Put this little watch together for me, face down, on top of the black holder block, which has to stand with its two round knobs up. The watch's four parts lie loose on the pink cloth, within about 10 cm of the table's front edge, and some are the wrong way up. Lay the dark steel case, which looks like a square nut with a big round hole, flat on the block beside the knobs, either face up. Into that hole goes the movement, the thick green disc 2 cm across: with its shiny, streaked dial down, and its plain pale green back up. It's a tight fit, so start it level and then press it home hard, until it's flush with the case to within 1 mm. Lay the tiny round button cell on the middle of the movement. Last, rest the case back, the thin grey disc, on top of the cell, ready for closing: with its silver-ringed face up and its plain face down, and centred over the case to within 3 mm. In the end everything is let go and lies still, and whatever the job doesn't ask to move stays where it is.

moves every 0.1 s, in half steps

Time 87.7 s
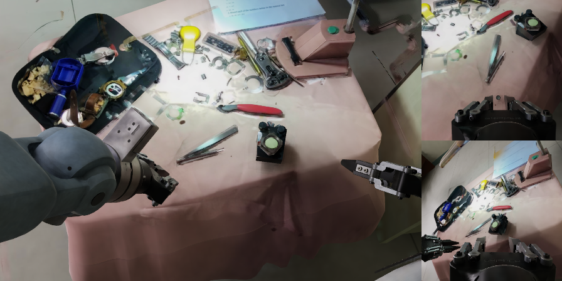C562 R557676337443561555580558518040e683601270 L494709343536586535572499431020e420579272

L503514505
L500510502
L500508502
L498508500
L498506501
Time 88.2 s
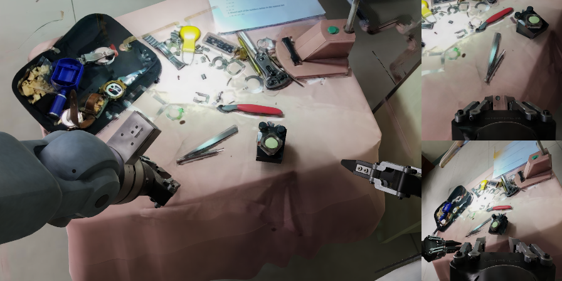C562 R557676337443561555580558518040e683601270 L495711343536587535572498431020e421581274

L496506499498500501495
L497506497498500501495
L497504495498500501491
L499504496498500500492
L499504496500500500493
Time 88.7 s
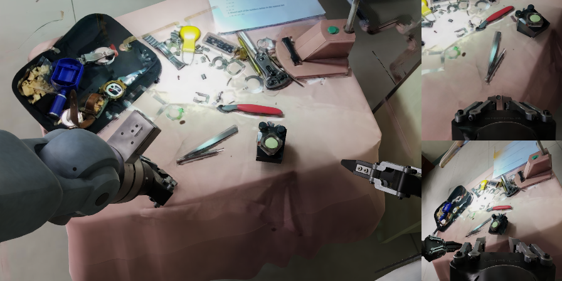C562 R557676337443561555580558518040e683601270 L494712343535587535572498431010e422581274

L499504498500500500495
L499498498500500502495
L500494500500500500495
L500494500500500500495
L498498500500500500495
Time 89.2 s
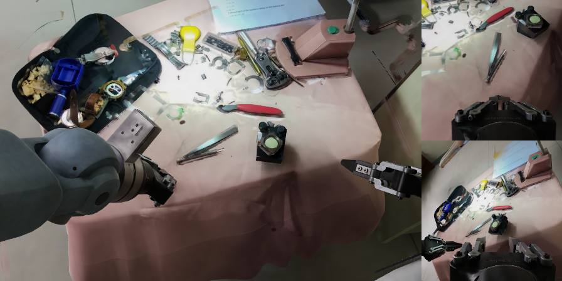C562 R557676337443561555580558518040e683601270 L494711344535587535572499431007e421581274

L499498498500500500505
hold
hold
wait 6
L504490501
L508478502
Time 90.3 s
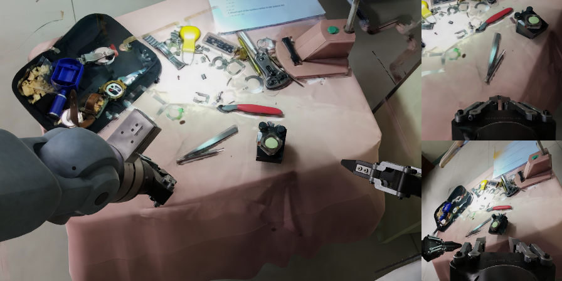C562 R557676337443561555580558518040e683601270 L495710343535587535572498430007e421580274

L527462509
L541454516
L570448524
L588446528
L601450532e529514549
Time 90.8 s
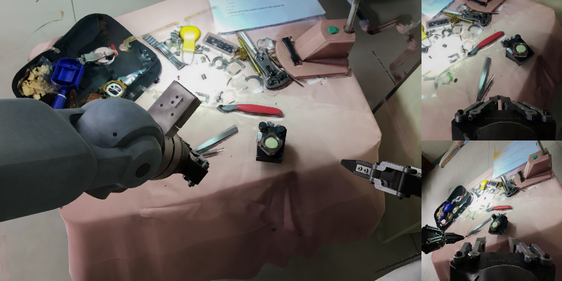C562 R557676337443561555580558518040e683601270 L509699348535587535572498431007e424579280

L603458532e536520554
L595476526
L583484521
L560500517
L545508517
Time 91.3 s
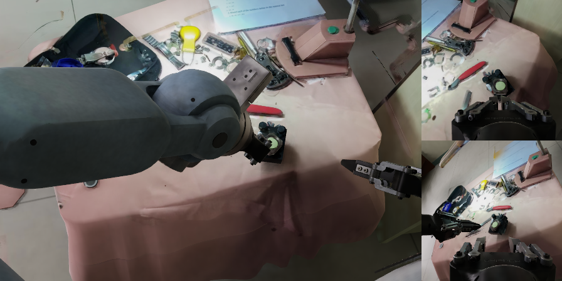C562 R557676337443561555580558518040e683601270 L529695353536587535572498430007e432582291

L522516510e527498532
L509514506e521490524
L497510503
L497504503
hold
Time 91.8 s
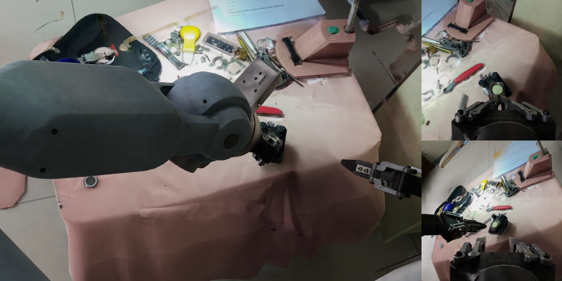C562 R557676337443561555580558518040e683601270 L531697354536587535572498430007e436582295

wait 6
L507504506
L512508511
L514512512
L512510511
L510510509e518492519
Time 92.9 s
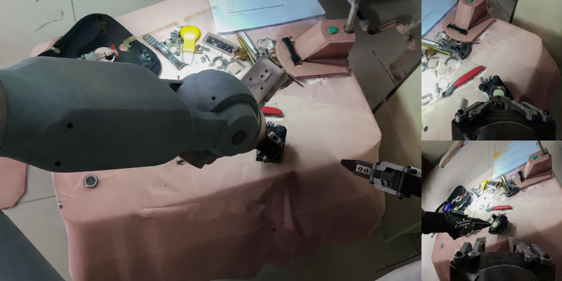C562 R557676337443561555580558518040e683601270 L533699356535587535572499431007e439583298

L508506508e516488518
L503508505
L503510505
L506510501
L504510499
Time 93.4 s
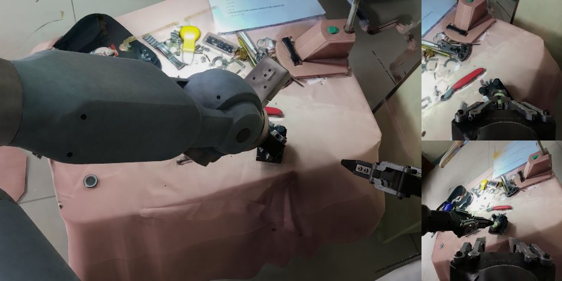C562 R557676337443561555580558518040e683601270 L534701358535587535572499431007e441582300

L502508499
L501506496e505494505
L501502496e505492505
hold
hold
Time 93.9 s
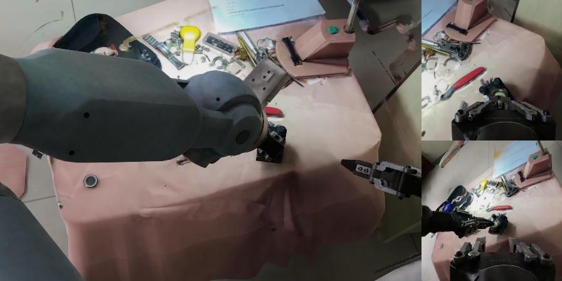C562 R557676337443561555580558518040e683601270 L534702358535587535572499431007e442582301

L503500497
L503500497
hold
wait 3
L500500500500500500514
L500500500500500500508
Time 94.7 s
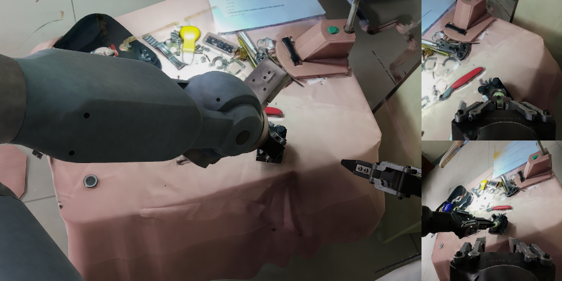C562 R557676337443561555580558518040e683601270 L534702358535587535572499431012e442582301

hold
hold
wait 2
L500492500
L500482500
L492476500
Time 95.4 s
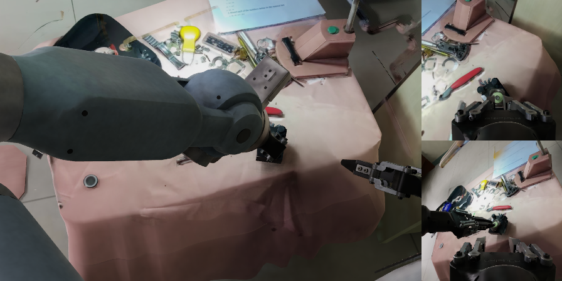C562 R557676337443561555580558518040e683601270 L534700357536587534572498430015e442581301

L485474500
L464478495
L449480489
L419488484500498500521
L406494481500500498521
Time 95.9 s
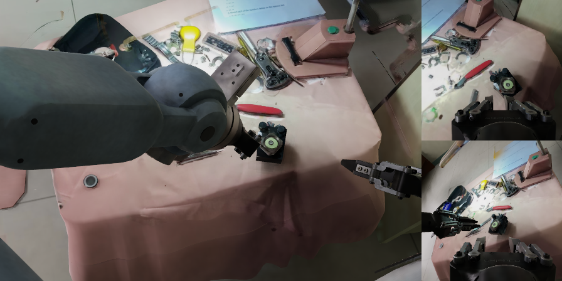C562 R557676337443561555580558518040e683601270 L524695355536587535572498430020e434576294

L386502478502498499516
L376504475502498500505
L373510472e442498401
L372510474502498499500e447506398
L370518476
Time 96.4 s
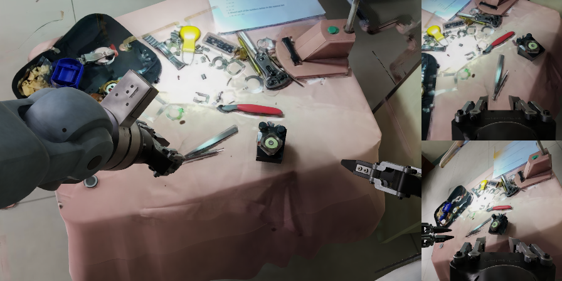C562 R557676337443561555580558518040e683601270 L492697348538585536571498430036e419573270

L370522476
L377522482
L385524484502498500500e482514434
L405524484e487522445
L417526487
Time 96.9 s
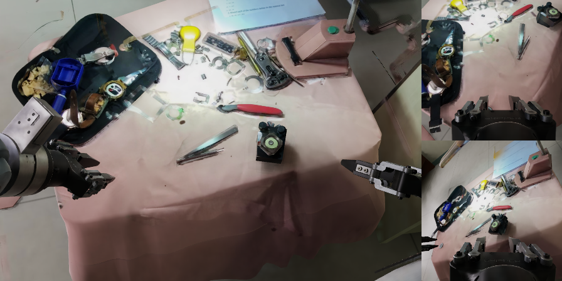C562 R557676337443561555580558518040e683601270 L467702342539585537571498430036e414574255

L442522494
L450524494502498500500
L471522493
L481520493
L492510498
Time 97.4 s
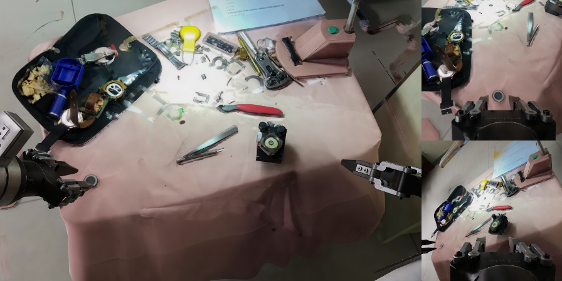C562 R557676337443561555580558518040e683601270 L459706341539584538572498431036e414575254

L496504501
hold
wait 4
L503506503
L509510506
L510512509
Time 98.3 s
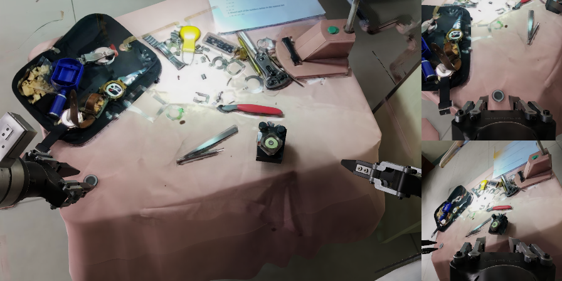C562 R557676337443561555580558518040e683601270 L460708342538584538572498430036e414576256

L506512508
L502512507
L503508505
L501506504
L501506504
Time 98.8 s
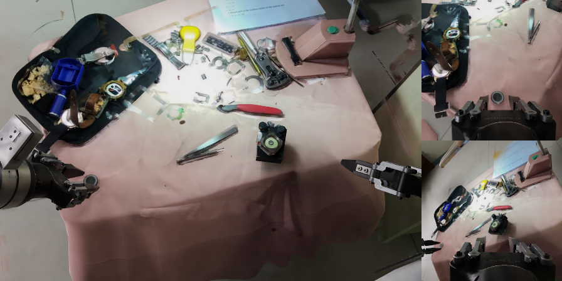C562 R557676337443561555580558518040e683601270 L461711342538584537572498430036e415578258

L499506504
L499506504
L497504503500498500495
L498504501500498500495
L499504498500500500490
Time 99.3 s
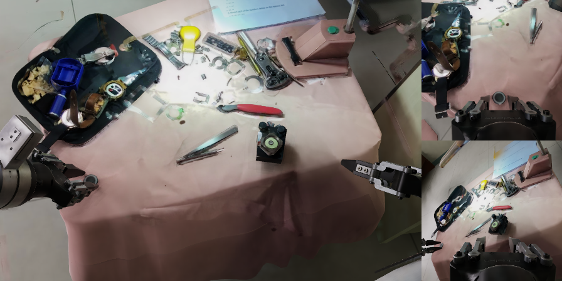C562 R557676337443561555580558518040e683601270 L461712343538584538572498431031e415578259

L501504496500500500490
L499504496500500500490
L499502498498500501490
L497502497498500501490
L497502497500500500490
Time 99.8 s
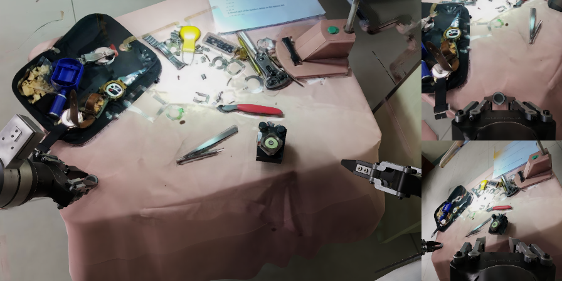C562 R557676337443561555580558518040e683601270 L461712343539584538572498430022e415578259

L497502497500500500495
L497502497500500500495
L497502497500498502495
L497502497500498502505
L497502497
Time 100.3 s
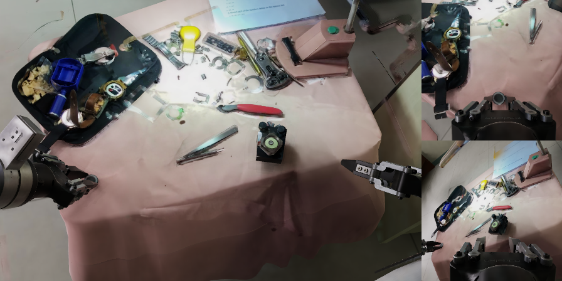C562 R557676337443561555580558518040e683601270 L461712343538584538572499431023e415578259

L497502497
L497502497
L497502497
L497502497
L499502498
hold
L502492499
L508484500
L532470506
L550462513
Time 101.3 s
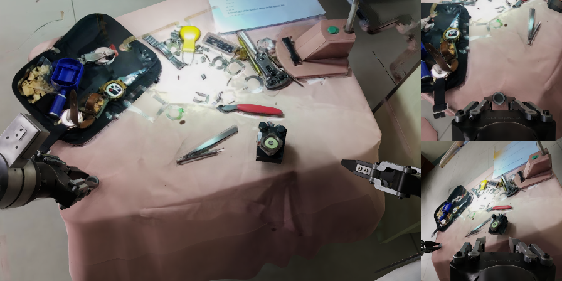C562 R557676337443561555580558518040e683601270 L463709342537585537573499432023e415577258

L576456519
L590456520
L614454522503504497500e504514516
L622456522e509522523
L630460524503502495500
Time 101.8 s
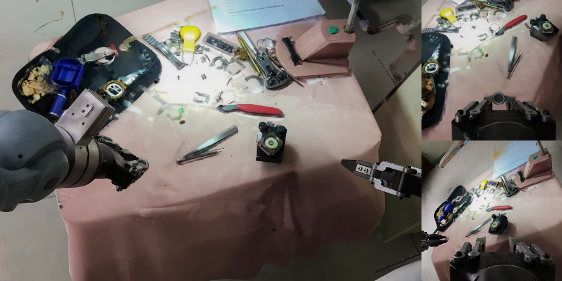C562 R557676337443561555580558518040e683601270 L485701346536585538573499432023e416579262

L630464522
L631468518
L631470520
L621476518e533536560
L611480517e535536556
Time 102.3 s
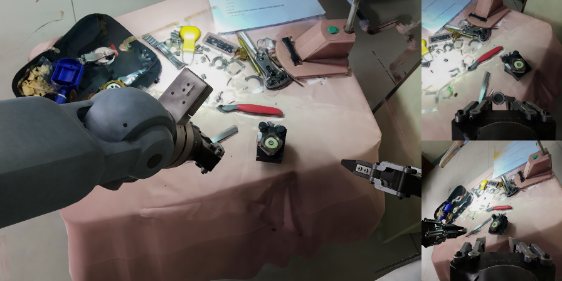C562 R557676337443561555580558518040e683601270 L513695351537585538573499432023e423584276

L594488513
L583492513
L561500511
L549504512
L529506509e521494532
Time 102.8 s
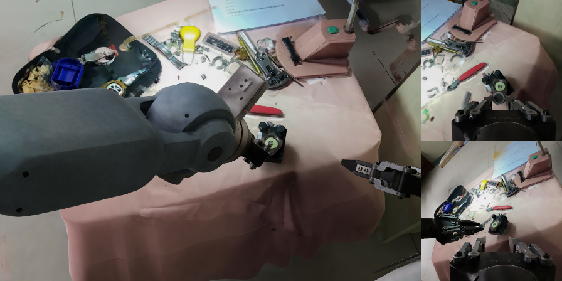C562 R557676337443561555580558518040e683601270 L529696353538584538572498431023e430589286

L517506506e516484527
L504502507
L502498507
L505494505
L505494505
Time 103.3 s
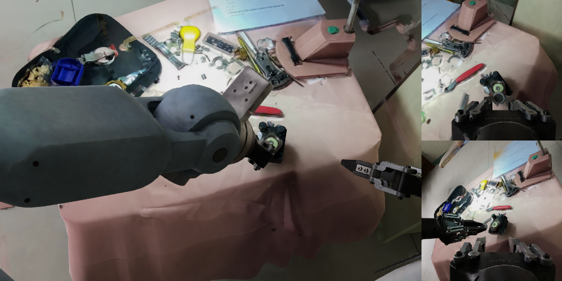C562 R557676337443561555580558518040e683601270 L530696353538584538572498431023e432588289

L505496503
L505496503
L503496503
L503496503
L503496503
L503496503
L503496503
L503496503
L503498503
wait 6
L505504505
L512506511
L515510514
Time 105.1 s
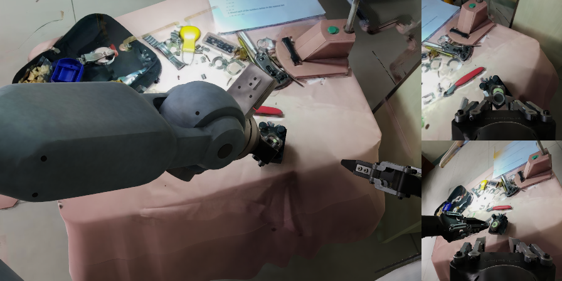C562 R557676337443561555580558518040e683601270 L532697355538584538572498431023e433588291

L512512511e519494523
L508512510e517488523
L502508509
L500508506
L501510504
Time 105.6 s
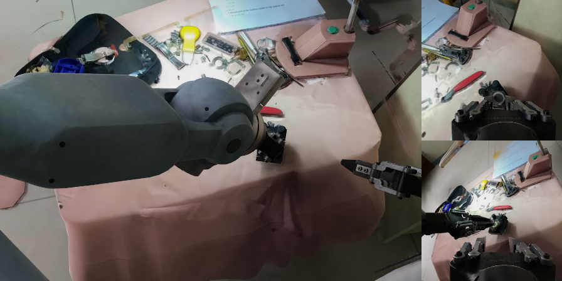C562 R557676337443561555580558518040e683601270 L534699358539584539572498431023e436587294

L501514502
L500512500
L499510498e508492510
L499506498e506490510
L496504499
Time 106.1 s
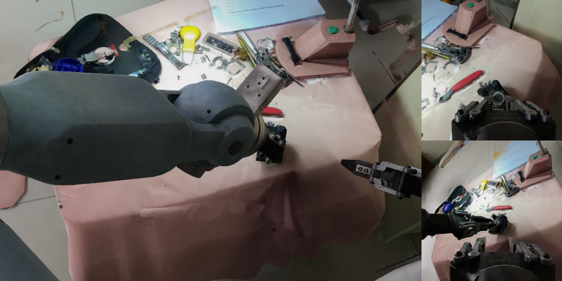C562 R557676337443561555580558518040e683601270 L535700358539584538572498431023e438587296

hold
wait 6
L500502500
L500502500500500500514
L500502500500502500507
hold
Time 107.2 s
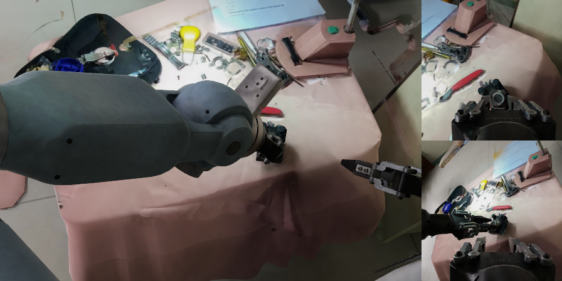C562 R557676337443561555580558518040e683601270 L534701358539584538572498431031e438587296

hold
hold
hold
L500492498
L500482498
L499474498
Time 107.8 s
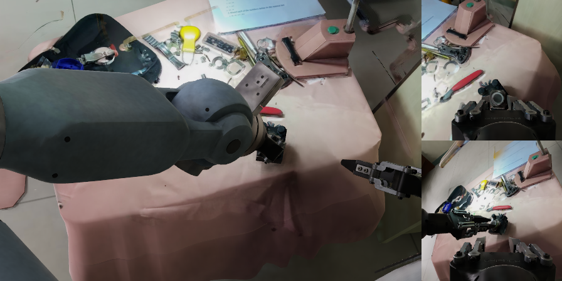C562 R557676337443561555580558518040e683601270 L534699357539584538572498430030e437586296

L498470500
L490460491
L484450482
L485460484
L491474485e489472493
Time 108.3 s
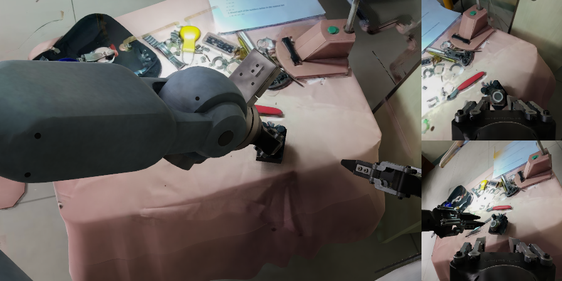C562 R557676337443561555580558518040e683601270 L531690355539584538572498430030e433580292

L496488491e498480500
L497496497
hold
hold
hold
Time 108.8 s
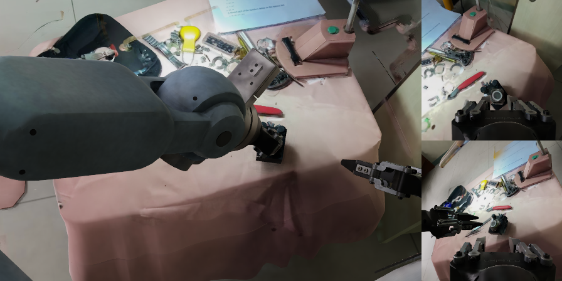C562 R557676337443561555580558518040e683601270 L531689354539584538572498430030e433578292

hold
hold
hold
hold
hold
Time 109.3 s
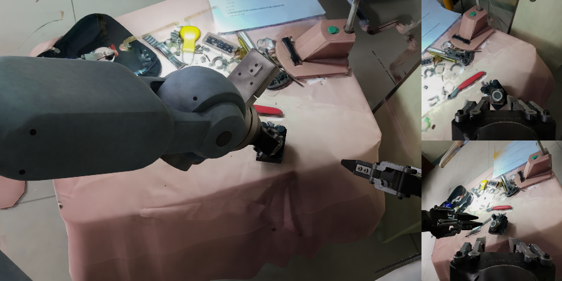C562 R557676337443561555580558518040e683601270 L531689354539584538572498430030e433578292

hold
hold
hold
hold
hold
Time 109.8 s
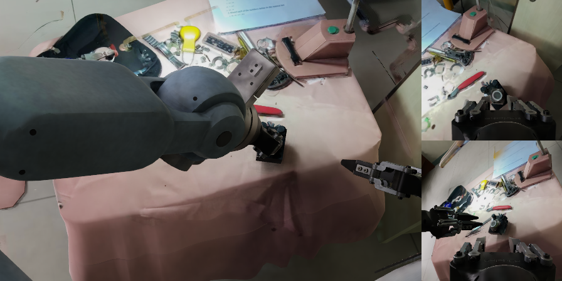C562 R557676337443561555580558518040e683601270 L531689354539584538572498430030e433578292

done
